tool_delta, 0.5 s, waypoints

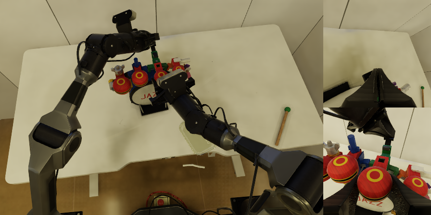R -4 633 400, -45 34 82, 87 -3 49, 45. L -36 609 532, 54 60 59, 82 -55 -18, 0. Camera 868, 0 90 43, 100 1 0

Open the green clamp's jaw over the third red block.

R501499500500500500455 L474477520505490499500
